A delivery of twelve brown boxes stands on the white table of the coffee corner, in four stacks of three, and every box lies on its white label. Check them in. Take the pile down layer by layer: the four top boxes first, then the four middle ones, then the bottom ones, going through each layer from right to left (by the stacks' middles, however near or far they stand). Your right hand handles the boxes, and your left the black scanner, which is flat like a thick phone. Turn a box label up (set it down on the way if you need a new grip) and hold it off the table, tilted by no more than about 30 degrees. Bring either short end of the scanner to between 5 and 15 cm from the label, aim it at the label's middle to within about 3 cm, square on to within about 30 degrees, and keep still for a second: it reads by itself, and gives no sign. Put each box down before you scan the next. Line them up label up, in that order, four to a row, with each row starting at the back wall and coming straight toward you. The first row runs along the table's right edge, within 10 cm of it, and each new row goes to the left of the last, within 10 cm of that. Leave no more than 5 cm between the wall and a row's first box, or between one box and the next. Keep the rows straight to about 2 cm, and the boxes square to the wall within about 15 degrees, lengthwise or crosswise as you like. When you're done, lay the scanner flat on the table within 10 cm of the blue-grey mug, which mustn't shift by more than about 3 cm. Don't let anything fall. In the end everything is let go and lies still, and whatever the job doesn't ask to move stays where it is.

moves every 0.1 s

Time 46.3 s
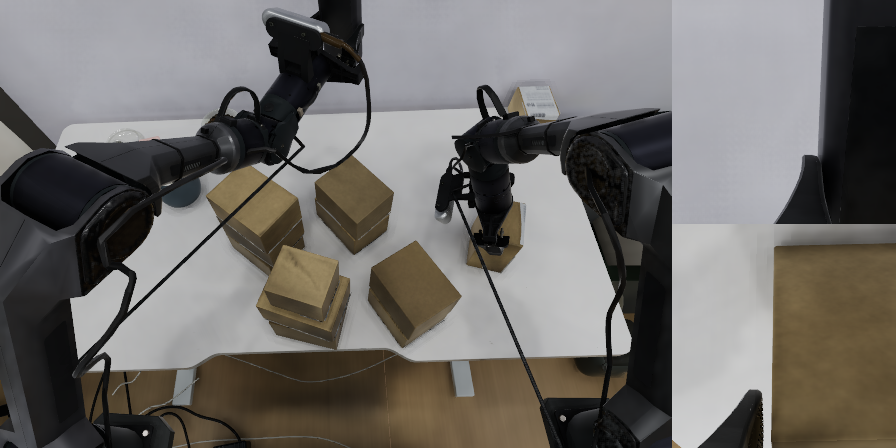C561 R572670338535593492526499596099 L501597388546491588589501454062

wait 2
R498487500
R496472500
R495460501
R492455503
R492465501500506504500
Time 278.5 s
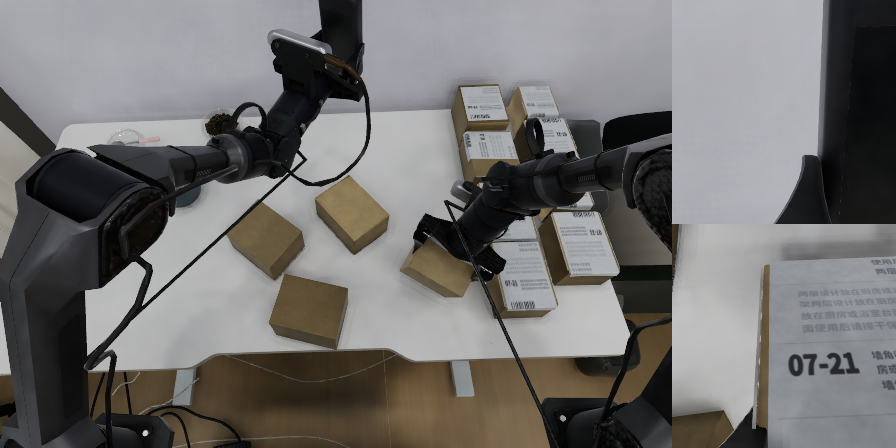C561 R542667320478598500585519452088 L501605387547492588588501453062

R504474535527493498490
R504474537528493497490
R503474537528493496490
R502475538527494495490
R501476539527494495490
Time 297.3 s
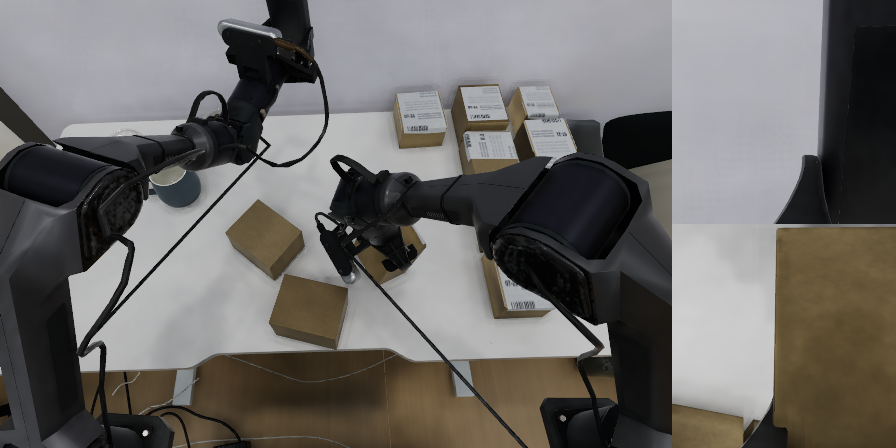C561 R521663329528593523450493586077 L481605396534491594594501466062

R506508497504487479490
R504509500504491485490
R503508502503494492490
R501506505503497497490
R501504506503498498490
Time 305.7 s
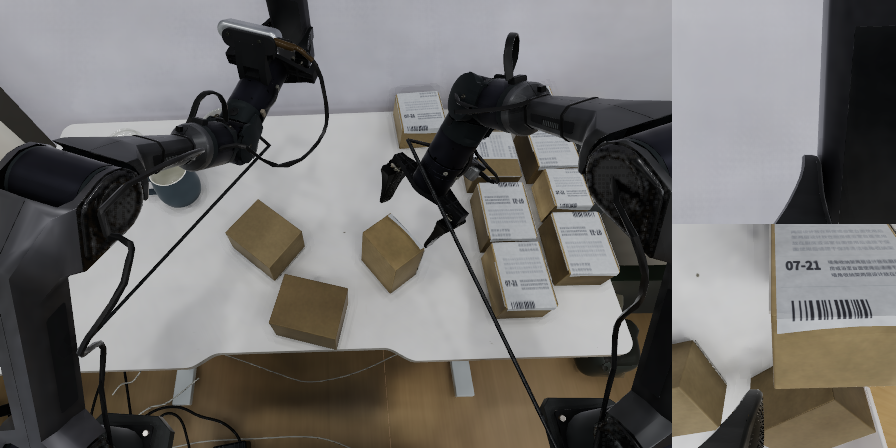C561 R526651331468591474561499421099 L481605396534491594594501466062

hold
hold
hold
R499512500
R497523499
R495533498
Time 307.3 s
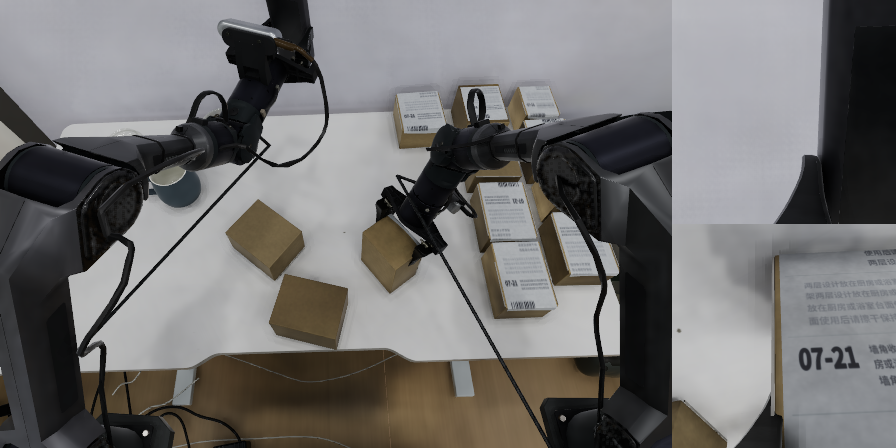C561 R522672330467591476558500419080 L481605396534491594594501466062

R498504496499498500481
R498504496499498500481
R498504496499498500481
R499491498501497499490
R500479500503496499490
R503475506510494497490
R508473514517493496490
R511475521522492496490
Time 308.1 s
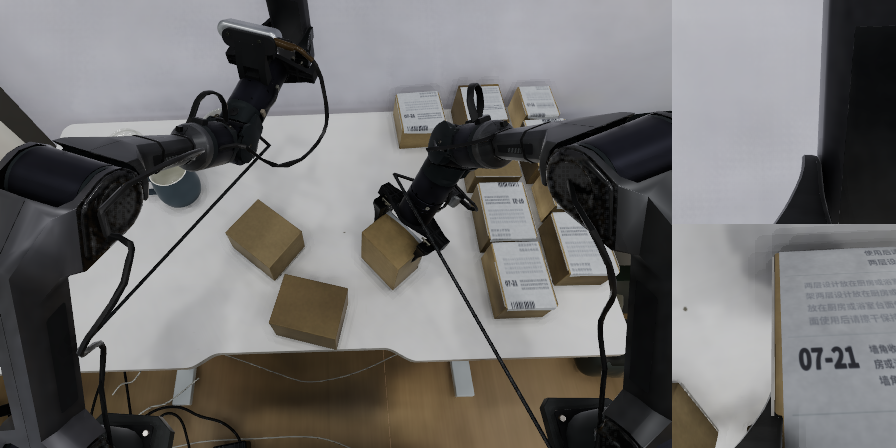C561 R523668330471594482564505423080 L481605396534491594594501466062

R512478526525492496490
R512480527526492496490
R512481528527492495490
R512483529527492495490
R511483530527492495490
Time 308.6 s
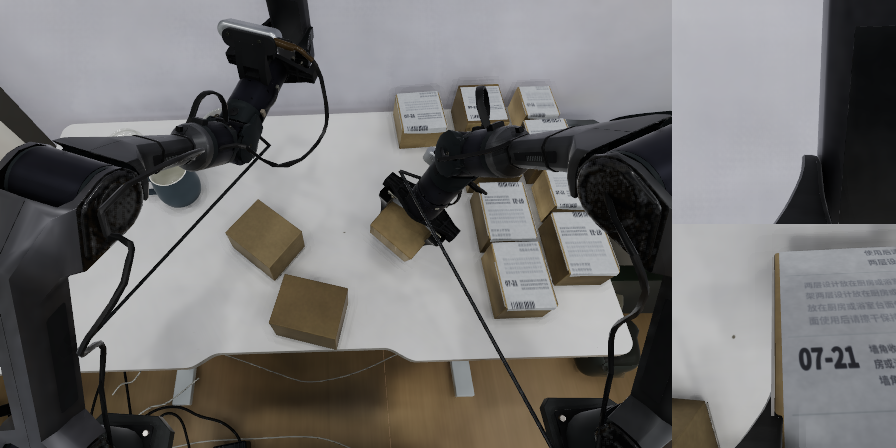C561 R527664337477597509574523436080 L481605396534491594594501466062

R508484529527491497490
R505484529527490498490
R503485528527490497490 L514501499498503499490
R502485528528490497490 L527502497496507498490
R504485528528491496490 L539503495495509497490
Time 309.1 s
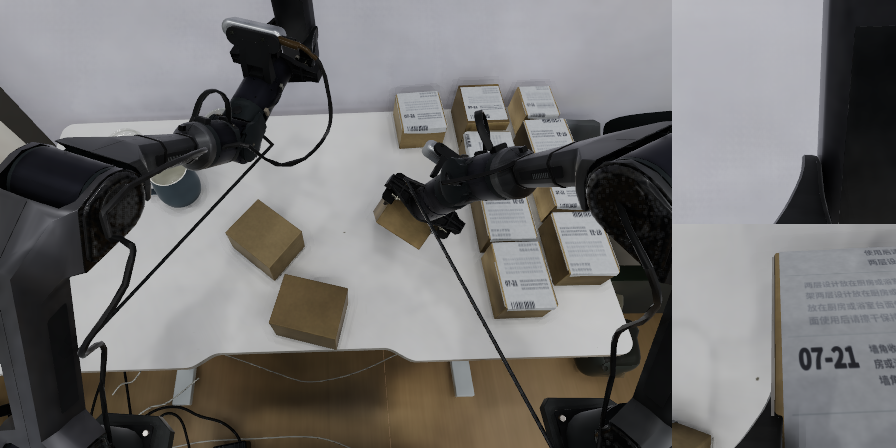C561 R529665344479592534583535457080 L484604396537492593593500463062

R506484528528491494490 L545506494494511497490
R508483529527492492490 L546509493493511497490
R509483528526493490490 L545511492492511498490
R509485527524495488490 L543512491492510498490
R509486526523495486490 L543511490492510499490
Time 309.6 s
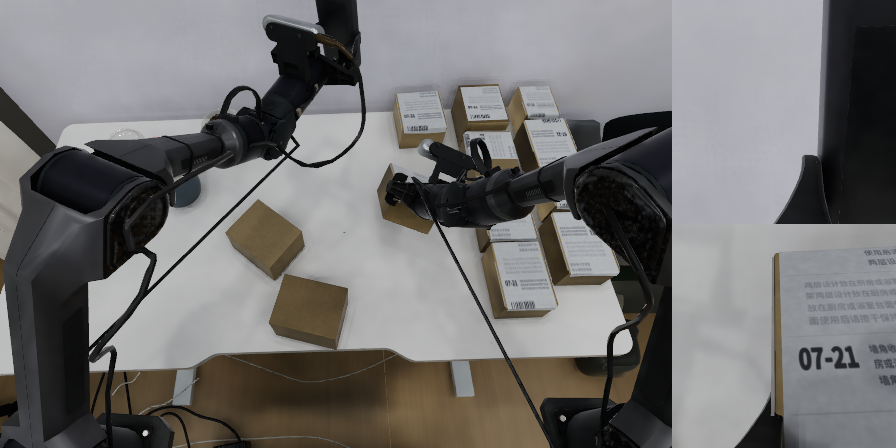C561 R531664352483580558592534480080 L501605393549497587587492451062

R508487525522495485490 L542510489492510499490
R508487525522496484490 L542510488492510499490
R509488526522497484490 L542510487493509499490
R510489526523498484490 L542510487493509499490
R508487522517499490490 L529509491494506500490
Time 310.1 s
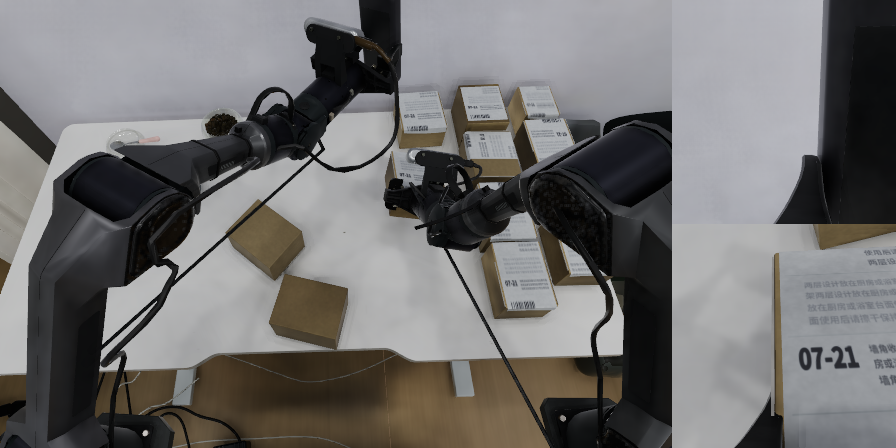C561 R534666358494567574599515494080 L518608388559503581580486442062

R506486521517499492490 L525508491494505500490
R505485520517499493490 L523508491495505500490
R504485520518499493490 L524507492495505500490
R501483518515499496490 L518506494497504500490
R498482517514498497490 L516506494497503500490
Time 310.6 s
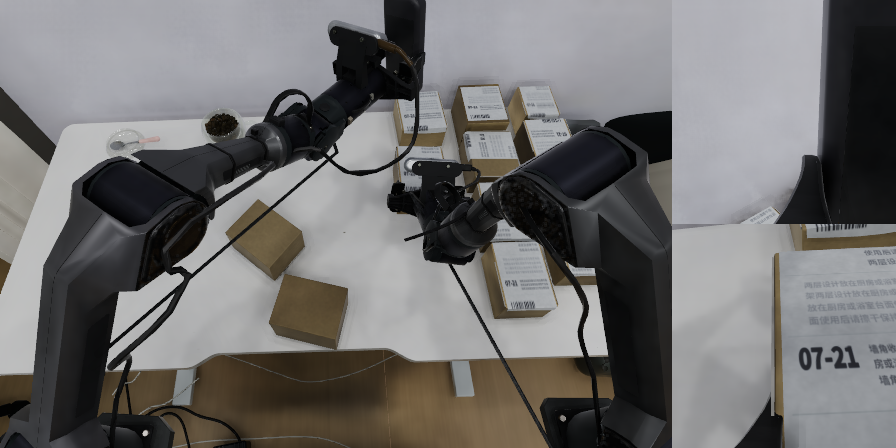C561 R537667361500557582600505497080 L526609385564507577576483438062

R497482516513498498490 L514506494497503500490
R497482516513498498490 L514505495497502500490
R496482516513498498490 L513505495497502500490
R496481516513498499490 L512505495497502501490
R495480515513498499490 L511505496497502500490
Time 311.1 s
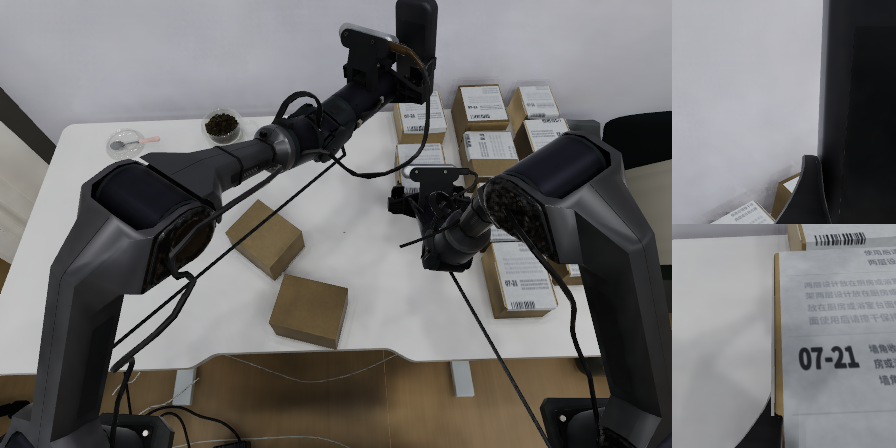C561 R538668363501551586600500499080 L530610383566509575575481437062

R495480515512498499490 L511505496498502500490
R495480515511498500490 L510505497
R495480514510498501490 L508505498
R495480513509499502490 L505504499
R496480512508499502490 L504503500
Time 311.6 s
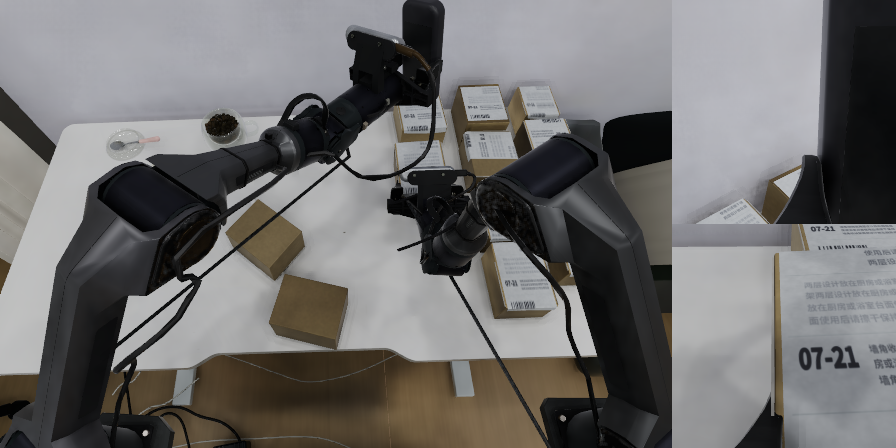C561 R538668363500547588600498501080 L532610383567509574574480436062

R496480512508500502490 L503503500
R496481512507500502490 L503503500
R496483510506500502490 L502503500
R498488507504500502490 L502502500
R499491504503499501490 L501501499
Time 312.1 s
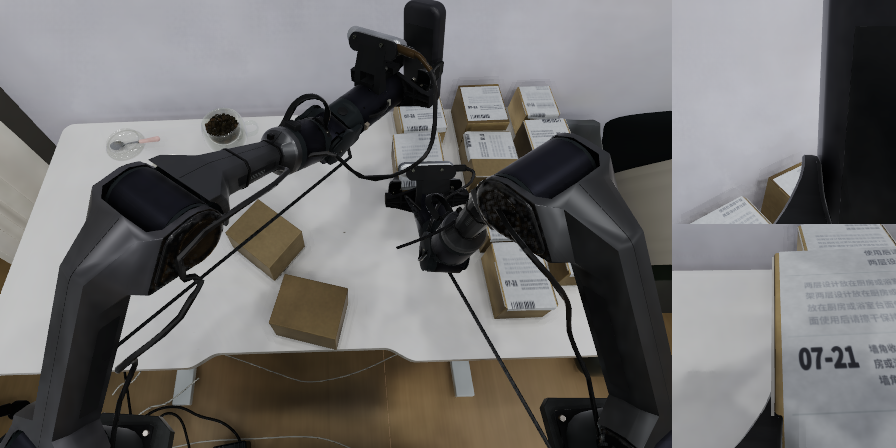C561 R536665366499542591600499502080 L532611383567510574574480436062

R499494502
R500497501
hold
R502501500
hold
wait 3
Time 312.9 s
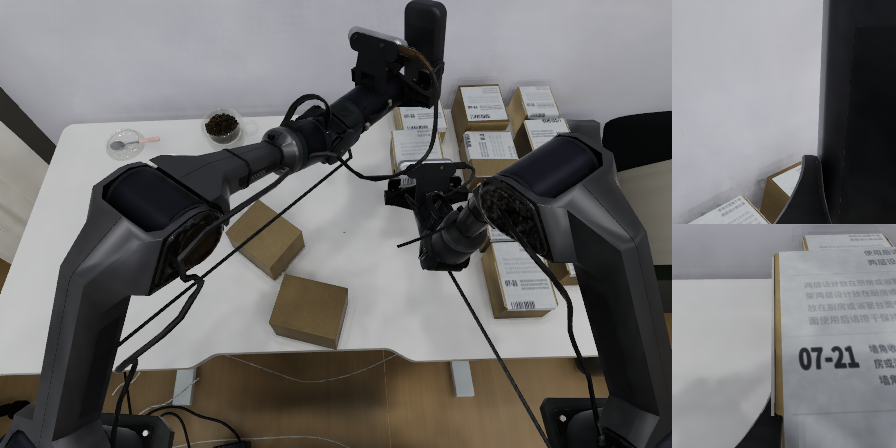C561 R536663366498541591600499502080 L533611383567510574574480436062

hold
hold
hold
hold
hold
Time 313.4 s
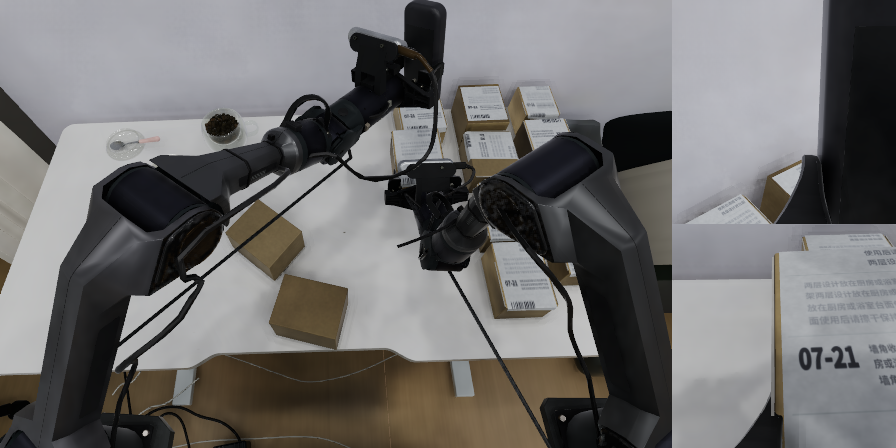C561 R536663367498541591600499502080 L533611382567511574574480436062

hold
hold
hold
hold
hold
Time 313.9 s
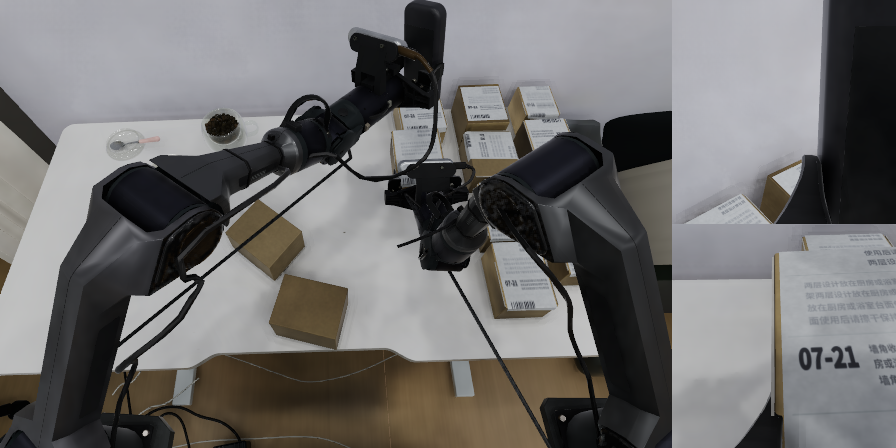C561 R536663367498541591600499502080 L533611382567511574574480436062

R506509508 L488497505502498500490
R513518517 L477495510505496500490
R518525524 L467493514507494500490
R519528527 L461490518508492500490
R517528526 L459489517509491500490
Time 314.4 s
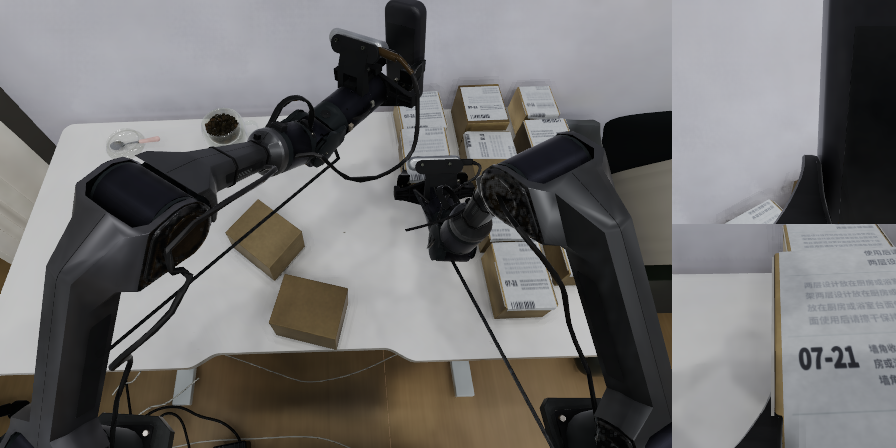C561 R542671374499541591600499502080 L524611385563507578577484439062

R514528524 L460489515509491501490
R508520515 L473491510506494501490
R502519509 L476492508505495501490
R499518506 L477492507505495501490
R498518506 L476493507506495501490
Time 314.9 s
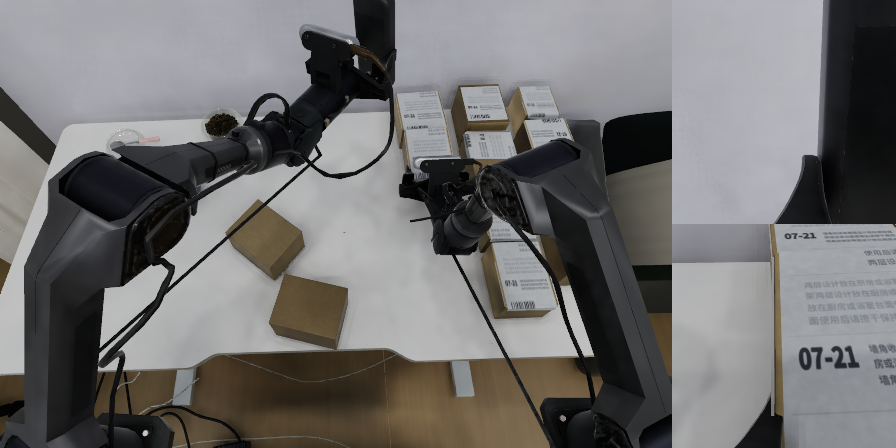C561 R545678380498540591600499502080 L513609388557502582582489444062

R499513504 L482494506504496500490
R499509502 L484495506503496500490
R499507502 L484496506503496501490
R499507502 L486495504503496501490
R499507501 L486495504503496501490
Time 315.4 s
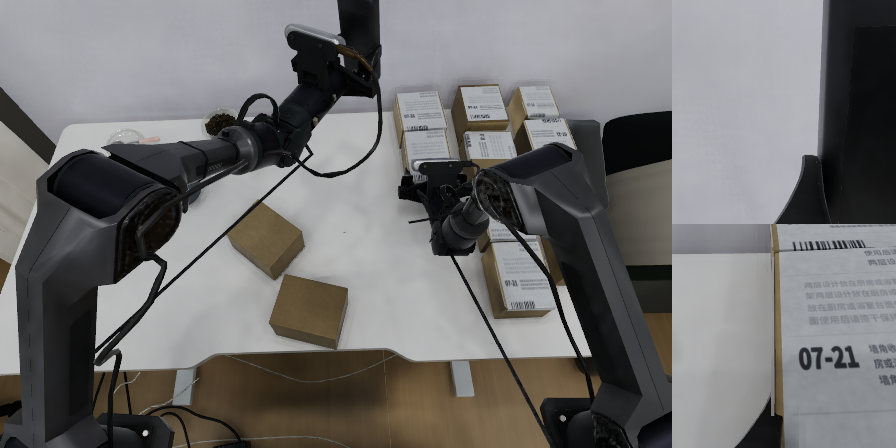C561 R545681381498540591600499502080 L508608390553499585585492447062

R499507501 L487496504503497500490
R500507501 L487496504503497500490
R499506501 L487496504503497500490
R499505501 L489496504502497501490
R500505501 L492496503
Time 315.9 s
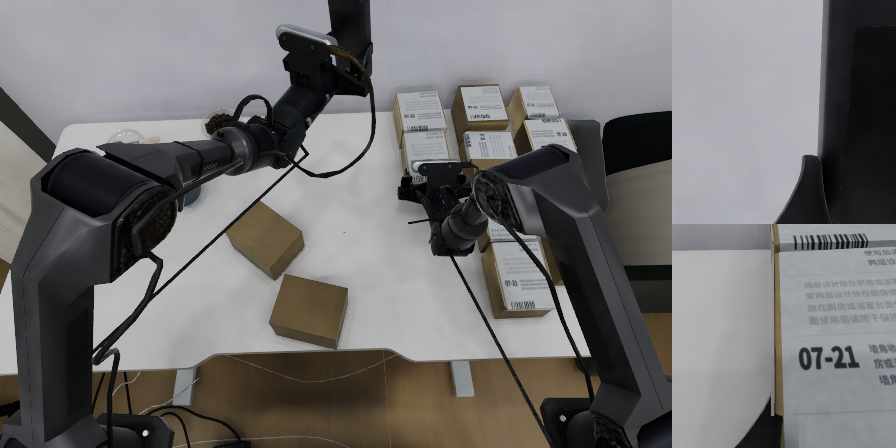C561 R545682381498541591600499502080 L505607390550497586586494449062

R500505500 L494497503
R500505500 L495498502
R500505500 L496499502
R500504500 L496498502
R500504499 L497498502
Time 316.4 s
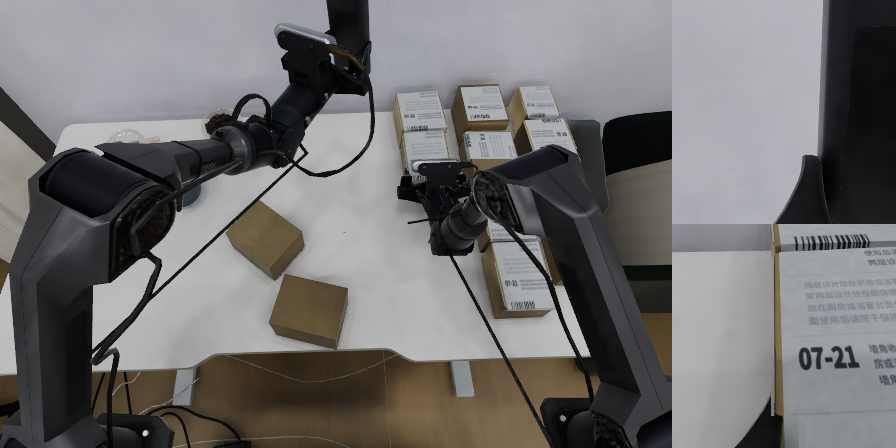C561 R545682381498540592600500502080 L504607391550497587586495450062

R500503499 L497499501
R500503499
R500502499
R500502499
R500502499
R500502499
R500502499
R500502499
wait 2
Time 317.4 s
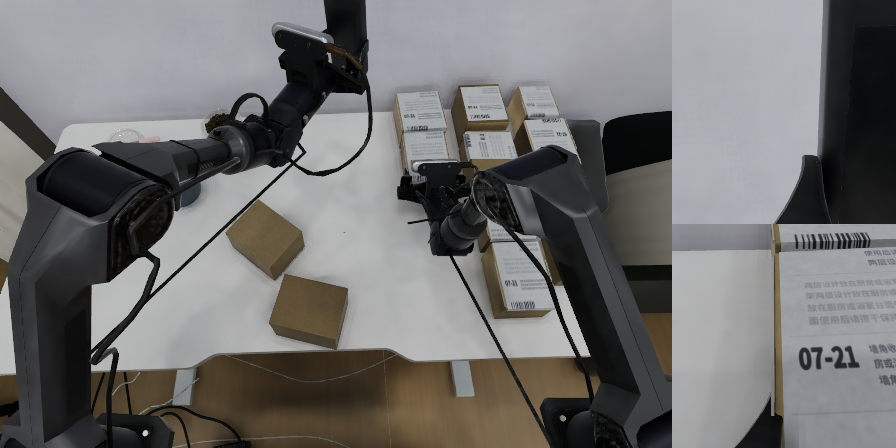C561 R545682381498540592600500502080 L503606391549497587587495451062

R500501499499501500521
R500501499499501500521
R500501499500501500515
hold
hold
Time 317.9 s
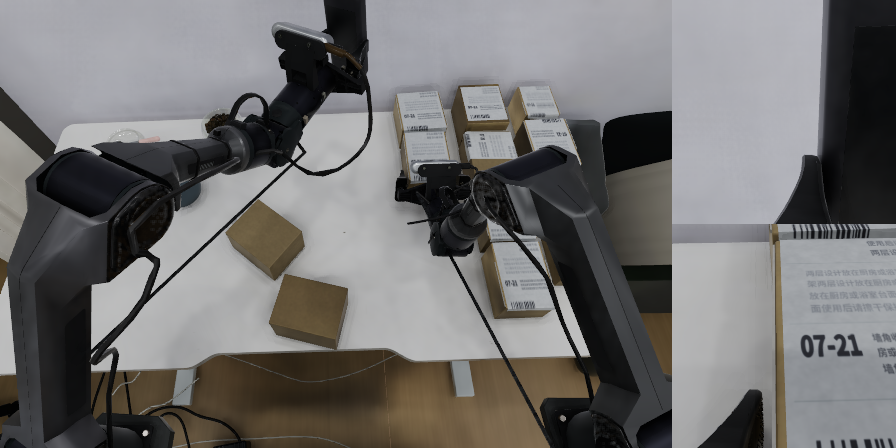C561 R545683381499542591600500502099 L503606391549497587587495451062

R500498501
R500497501
R500486493 L489498502502497501490
R500475485 L476496504504494501490
R498468478500498500500 L466495506506492502490
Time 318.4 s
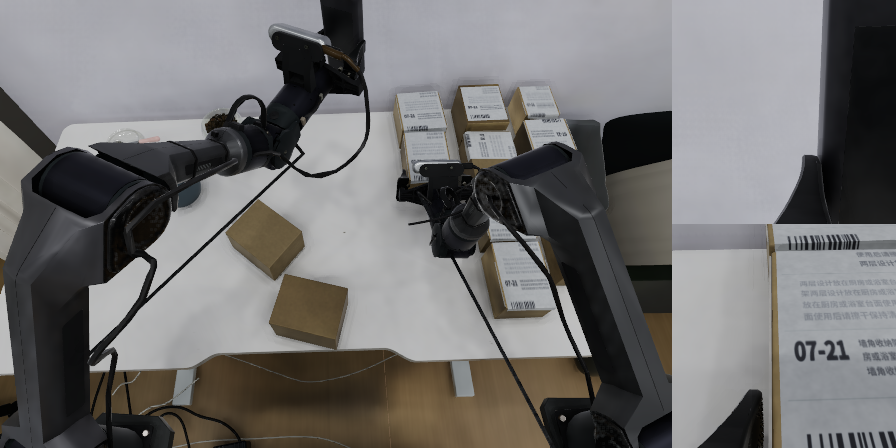C561 R545679378499541591600499501099 L500606390547495588588497452062

R496465476500497500500 L460495507507490503490
R489473472498492498500 L471496506505492502490
R481481468497487497500 L485498504502496501490
R476489464496483497500 L496499501
R472492463495481496500
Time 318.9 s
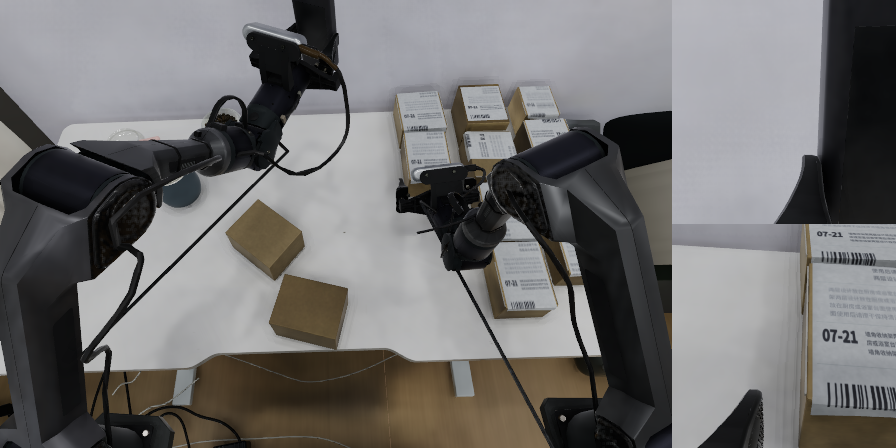C561 R541671367489545589599496514099 L491604392540491591591501460062

R472493462495480497500
R473493462495480497500
R474493461496480497500 L500502500
R474492461496480498500
R474491460496479498500
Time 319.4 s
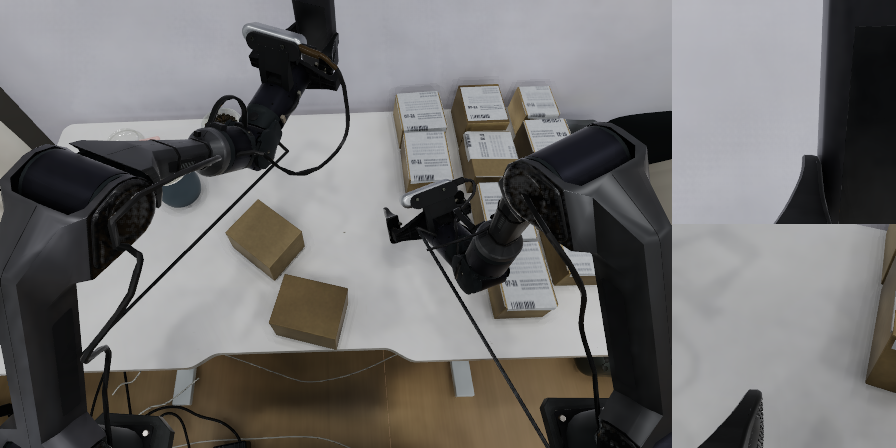C561 R531668352469551580592494539099 L491604392540491591591501460062

R474491460496479498500
R475492459496479498500
R475494458496479498500
R476495457496479497500
R476495456495479497500
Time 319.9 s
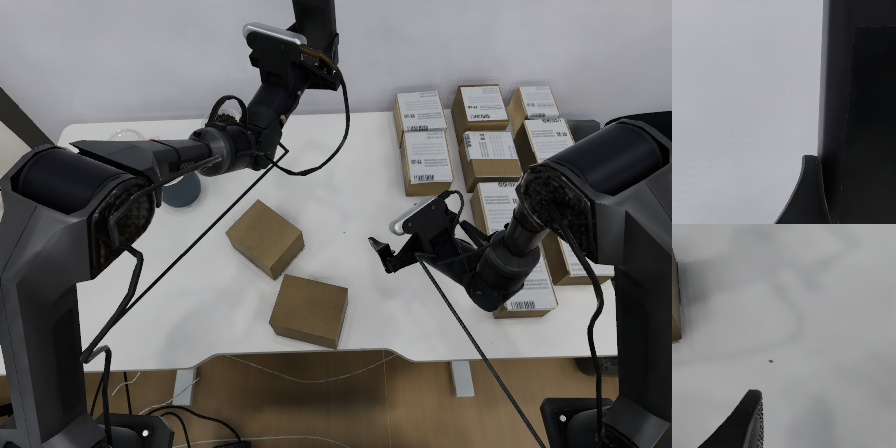C561 R522664337450554568578495562099 L491604392540491591591501459062

R477495456495479496500
R478496455495479496500
R479496454496479496500
R480496454496479497500
R481496454496479497500
